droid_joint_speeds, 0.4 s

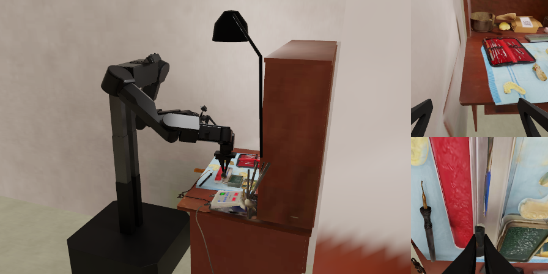R joints -60 12 65 -43 -34 69 73, 529 -125 44, 1 -15 -99, 99 16 -1, 9. L joints -22 -6 3 123 5 1 -31, 333 241 124, 93 3 -35, 2 -100 -2, 99. Camera 1010 -1656 804, -33 88 -34, 93 35 0

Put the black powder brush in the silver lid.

[-0.02, -0.03, 0.20, 0.09, 0.10, -0.08, -0.28, 1.00, 0.00, 0.00, 0.00, 0.00, 0.00, 0.00, 0.00, 0.01]
